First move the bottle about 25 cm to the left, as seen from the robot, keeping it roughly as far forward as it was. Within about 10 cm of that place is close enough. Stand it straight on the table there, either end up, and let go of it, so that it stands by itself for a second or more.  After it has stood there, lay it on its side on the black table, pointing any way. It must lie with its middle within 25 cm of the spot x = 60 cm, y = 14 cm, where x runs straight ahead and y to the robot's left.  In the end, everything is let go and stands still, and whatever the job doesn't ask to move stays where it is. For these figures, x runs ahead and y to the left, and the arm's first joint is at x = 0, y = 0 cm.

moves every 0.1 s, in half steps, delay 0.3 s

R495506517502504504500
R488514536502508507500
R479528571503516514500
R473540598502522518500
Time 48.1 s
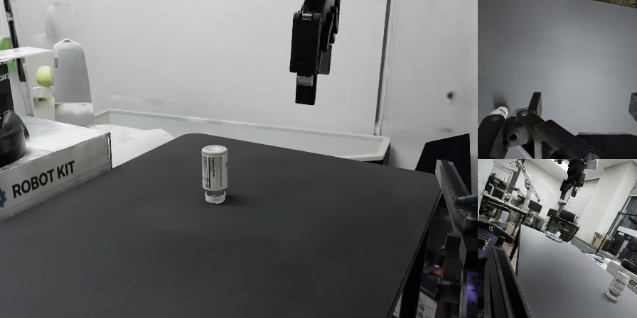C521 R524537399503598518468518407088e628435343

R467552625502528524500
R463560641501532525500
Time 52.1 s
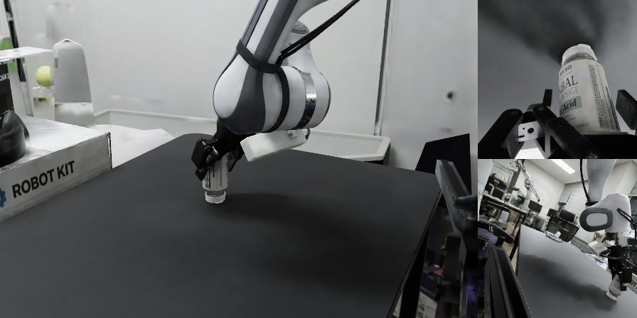C521 R490596483465586537426499433063e562464405

R503502500500498497460
R503502500500500497460
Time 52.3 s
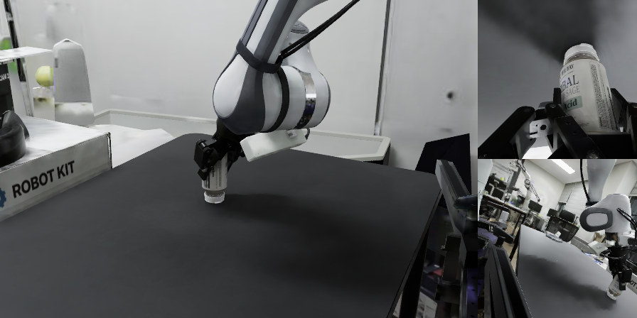C521 R490596483465586537426499433050e562464405

hold
R498502496
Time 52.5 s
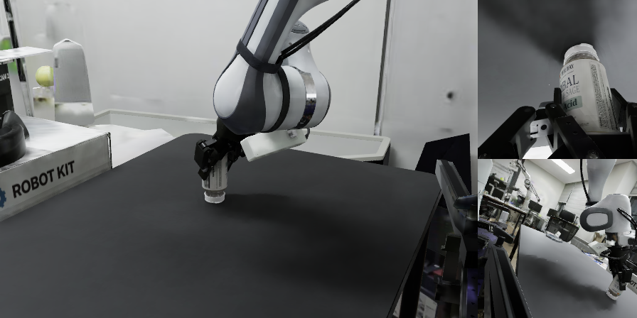C521 R490596483465586537426499433049e562464405

R498502496
R498502496
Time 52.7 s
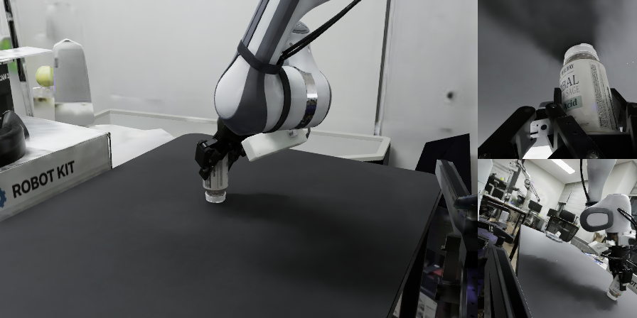C521 R490596484466586537427500432049e562464405

R498488490
R498474484497498500490
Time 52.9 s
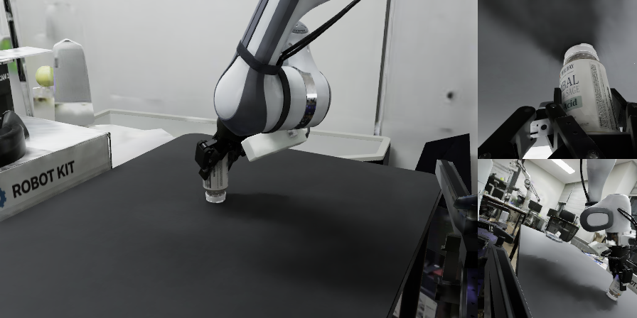C521 R490596484466586538427501432049e561464405

R489460462499494501490
R481446441499490501490
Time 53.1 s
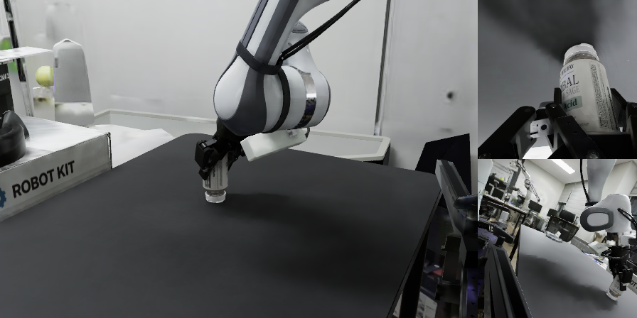C521 R490596484466586537426501432049e561464405

R468438406499486501490
R461438375499482501490
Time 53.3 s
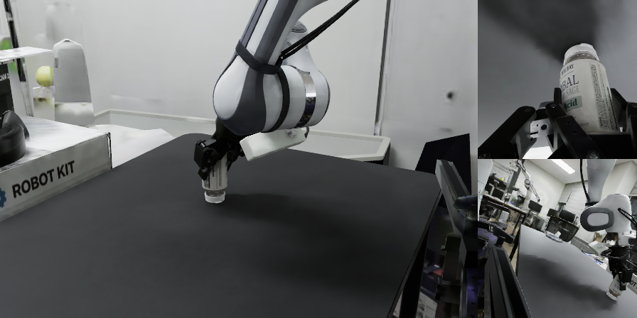C521 R490596483466587537427500432049e561463404

R456444357500478500490
R459452348500476500490
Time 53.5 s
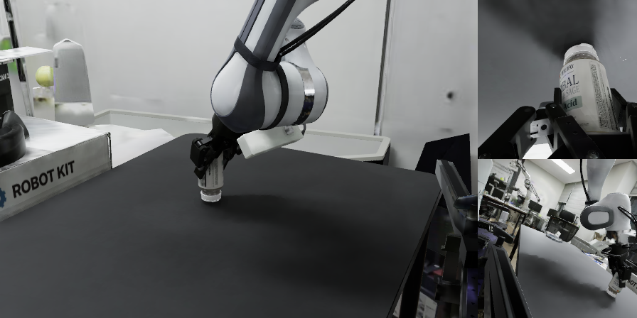C521 R487594481465587536428500430049e561462403

R462464351500476500490
R465470357501476501490
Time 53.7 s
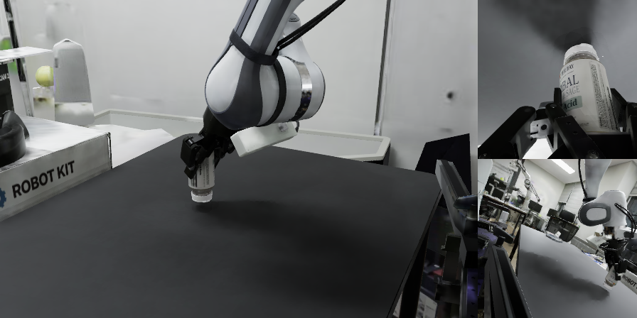C521 R483591472464587534432500427049e561459399

R465478362503476503490
R464484367503476503490
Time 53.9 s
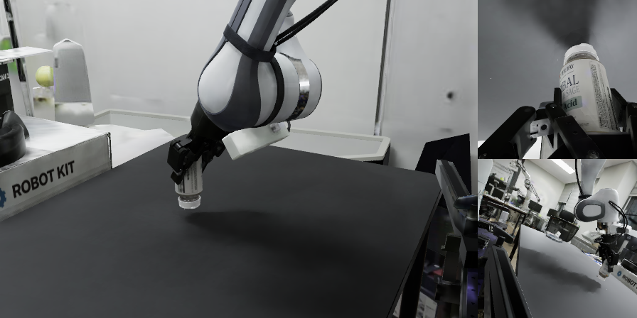C521 R478589461462587531437500422049e560456394

R467494381504478504490
R470498395503480506490
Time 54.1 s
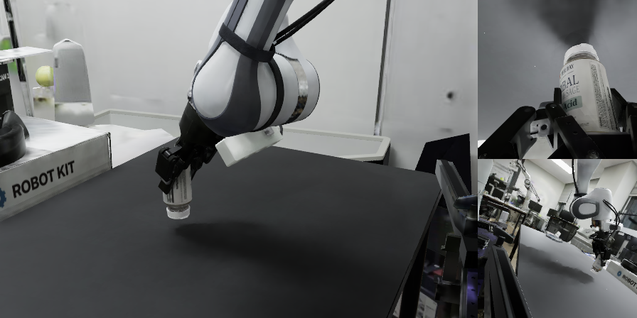C521 R474589450461588527442500418049e559455390

R478504421503484506490
R484510444504488507490
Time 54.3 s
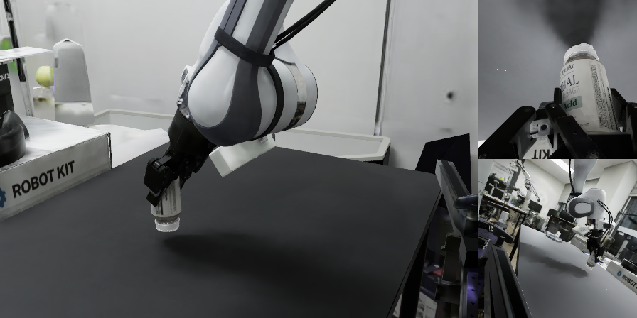C521 R470590440459588525448500415049e557454387

R491516469506494505490
R494518483506496505490
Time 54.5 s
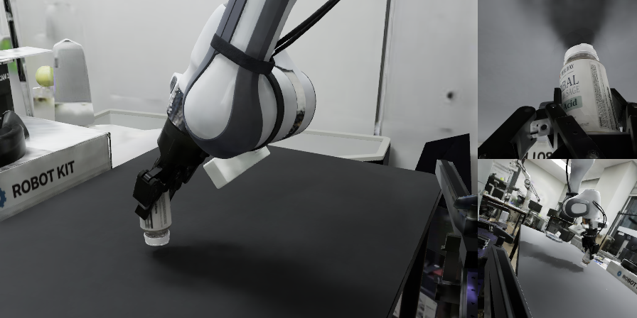C521 R467591431458588522452499412049e556454385

R496518493504498507490
R496512502504500507490
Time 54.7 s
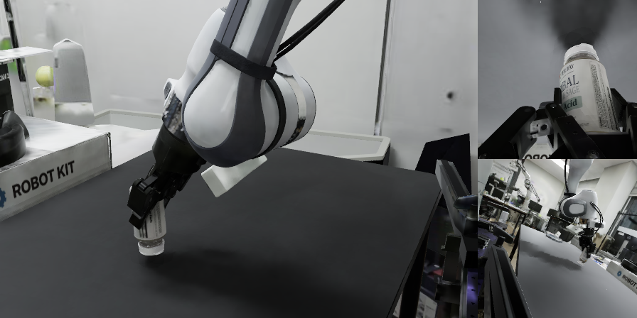C521 R466592427458588521455499411049e555455384

R496508504504500507490
R493504507504500507490
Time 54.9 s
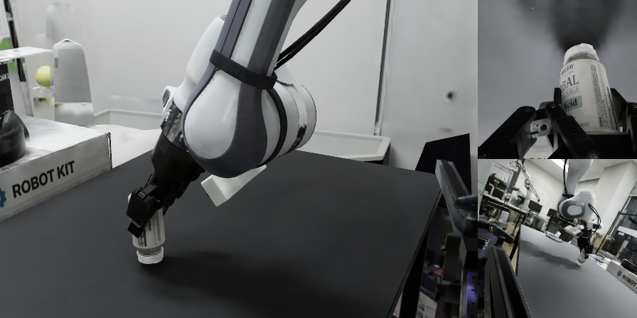C521 R466595425458588520456499410049e554456384

R493504504503500506490
R496504504503500506490
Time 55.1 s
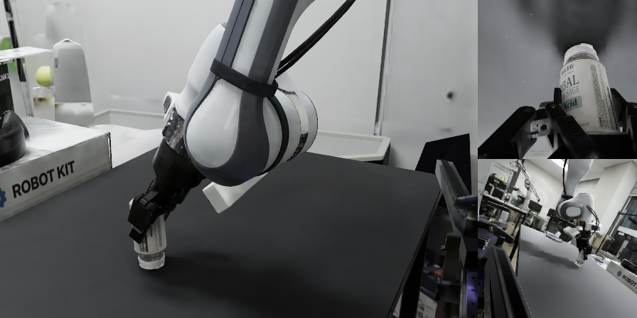C521 R466596425458588520456500410049e553457384

R496504504
R496504504
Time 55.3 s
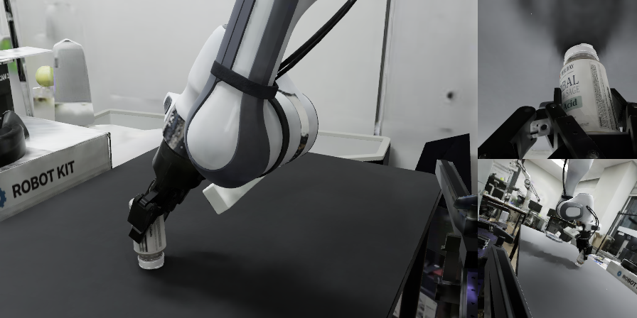C521 R466596425457588521456500410049e553457384

R496504504
R496504504
R497504503
R499504501
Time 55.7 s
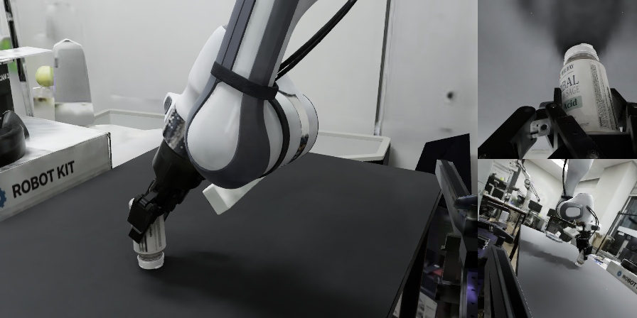C521 R466596425457588521456500410049e552457384

hold
hold
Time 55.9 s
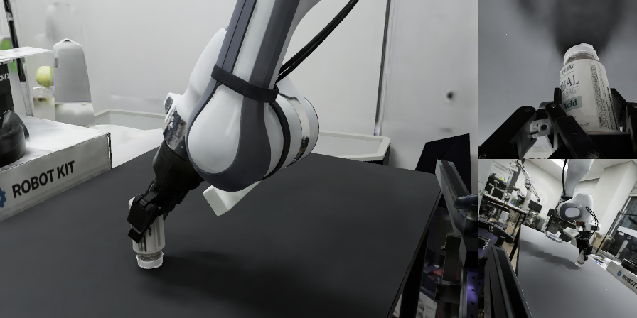C521 R466596425456587522456500410049e552457385

hold
hold
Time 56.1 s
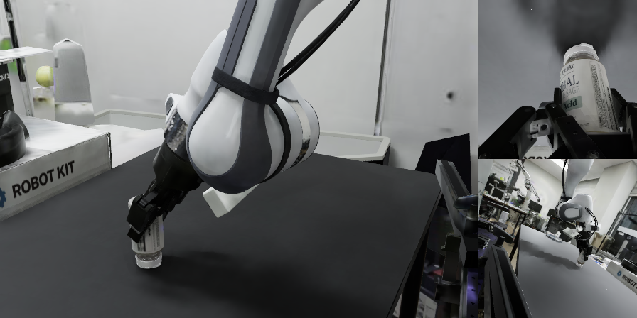C521 R465596425455586522456500410049e552458385

R500502500499498499539
R500500500499498499539
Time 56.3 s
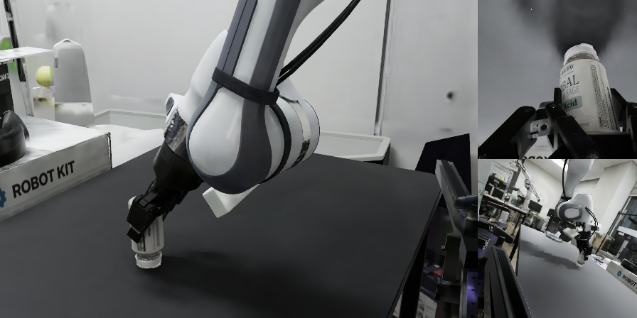C521 R465596426455586522456500410049e552458385

R506498497499498499539
R508492497500500500531
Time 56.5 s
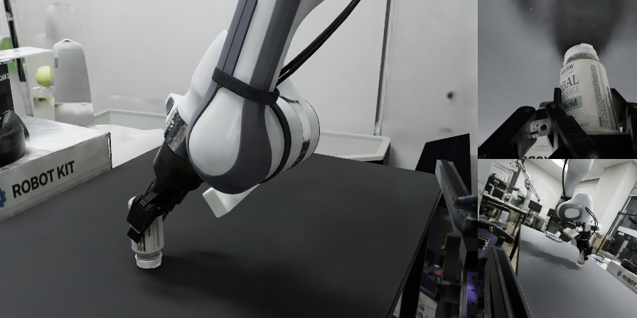C521 R465596426455586522456500410049e552458385

R506484497500500500523
R503482497501498501514
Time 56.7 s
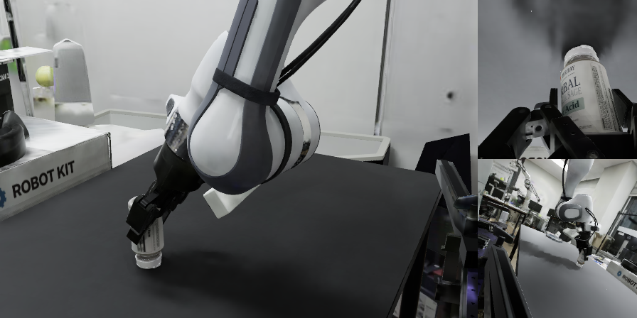C521 R466597425455587522456499410061e552458386

R503482497501498501506
R503482497
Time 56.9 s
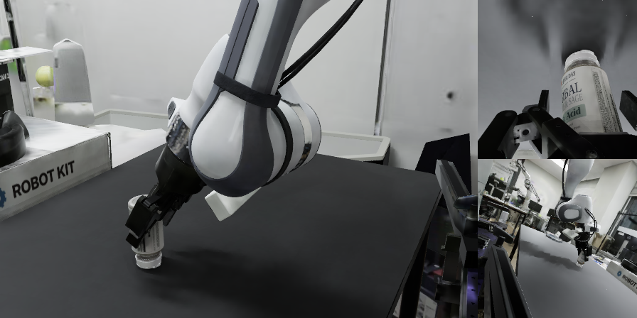C521 R466598425455587521456499410078e552459386

R504482498
R504482498
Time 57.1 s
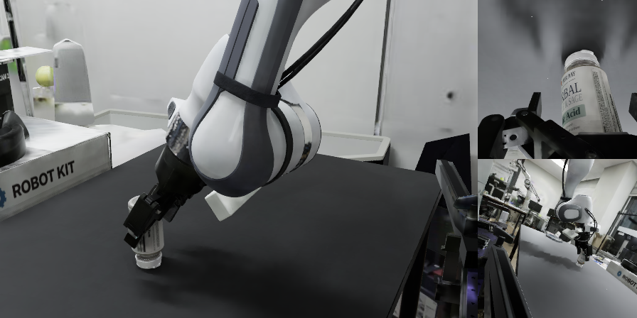C521 R466598425455587521456499410088e552459386

R504482498
R506484497
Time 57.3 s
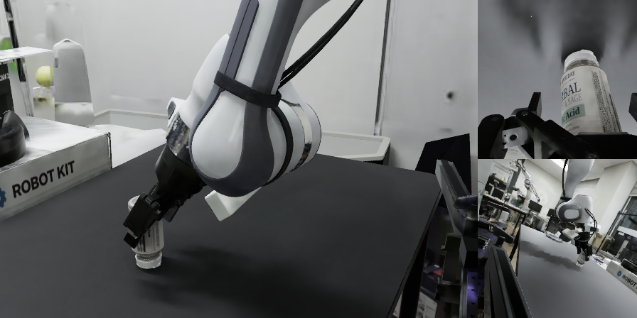C521 R466598425455587521456499410088e552459387

R507486498
R507488498
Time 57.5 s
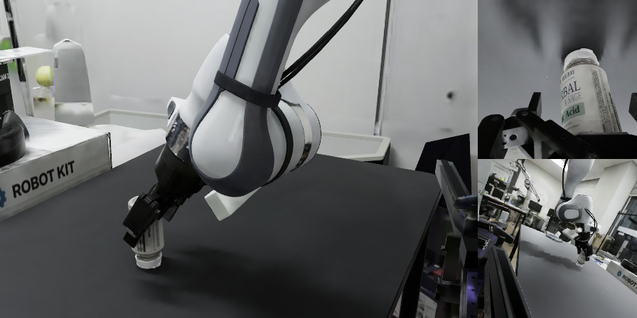C521 R466598425455587521456499410088e552459387

R507492498
R504496498
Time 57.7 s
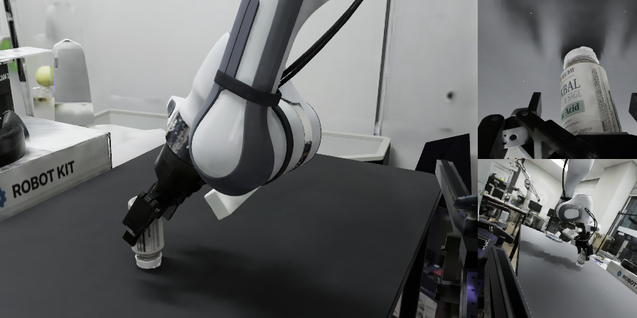C521 R466597425454586521456499410088e552458386

hold
hold
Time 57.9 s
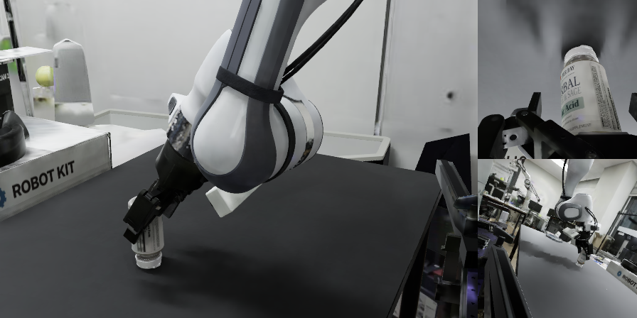C521 R466596425454586522456499410088e553458386

hold
hold
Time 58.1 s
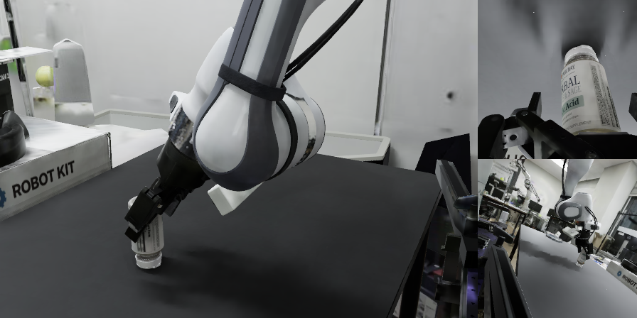C521 R467595425454586522457500410088e553457386

hold
hold
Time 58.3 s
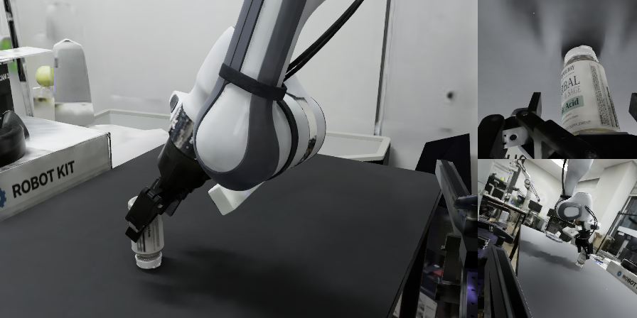C521 R467595425454586522457500410088e553457386

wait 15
R500502500500502500460
R500502500500502500460
R500502500500502500460
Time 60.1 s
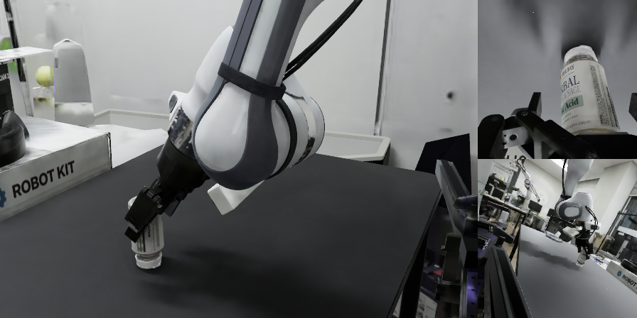C521 R467595425455586521457500410088e553457386

R500502500500502500460
R500502500500502500460
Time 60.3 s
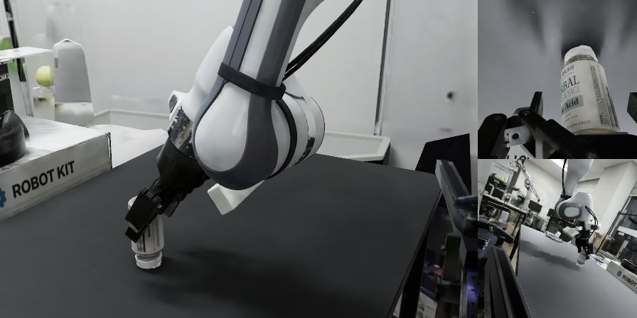C521 R467595425455586521457500410081e553457386

R500502500500502500460
R500502500500502500460
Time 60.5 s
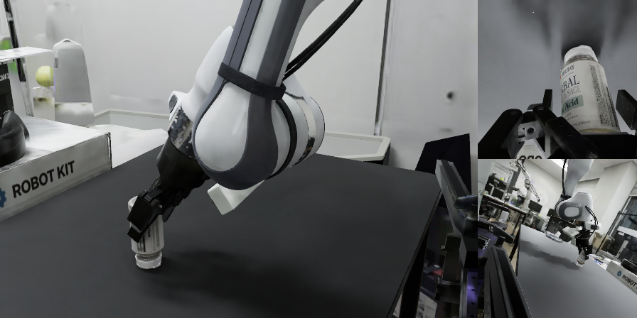C521 R467595425455586521457500410063e553457386

R500502500501500499460
R500502500501500499460
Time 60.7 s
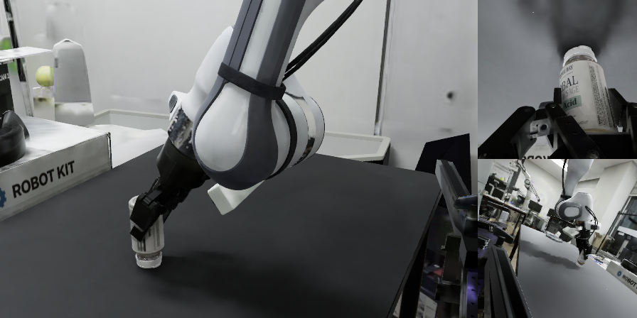C521 R467595425455586521457500410049e553457386

hold
hold
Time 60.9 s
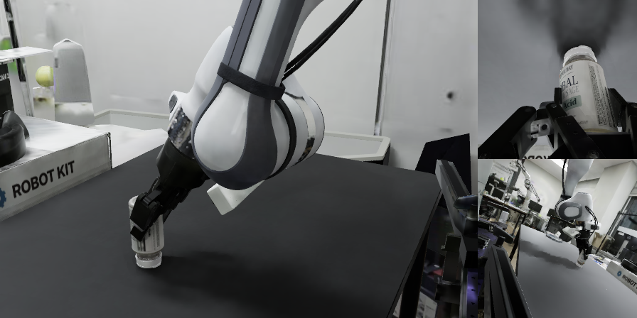C521 R467595425455586522456500410049e553457386

hold
hold
